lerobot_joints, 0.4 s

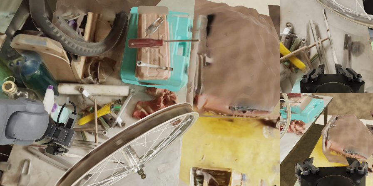R joints -117 71 72 135 23 -33 -37, 297 -343 133, 77 19 -61, 26 -97 3, 90. L joints 111 54 -42 -116 -49 16 23, 365 238 79, 3 -7 -100, -97 23 -5, 29. Camera 211 -10 911, 40 5 -91, 12 -99 0
{"right_j1.pos": -116.8, "right_j2.pos": 71.0, "right_j3.pos": 71.6, "right_j4.pos": 134.5, "right_j5.pos": 22.6, "right_j6.pos": -32.8, "right_j7.pos": -37.2, "right_grip.pos": 100, "left_j1.pos": 111.2, "left_j2.pos": 54.4, "left_j3.pos": -42.4, "left_j4.pos": -116.0, "left_j5.pos": -49.4, "left_j6.pos": 15.9, "left_j7.pos": 23.4, "left_grip.pos": 33}

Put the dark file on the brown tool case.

{"right_j1.pos": -116.8, "right_j2.pos": 71.0, "right_j3.pos": 71.6, "right_j4.pos": 134.5, "right_j5.pos": 22.6, "right_j6.pos": -32.8, "right_j7.pos": -37.2, "right_grip.pos": 100, "left_j1.pos": 114.8, "left_j2.pos": 50.3, "left_j3.pos": -36.1, "left_j4.pos": -115.9, "left_j5.pos": -39.8, "left_j6.pos": 9.0, "left_j7.pos": 21.4, "left_grip.pos": 31}
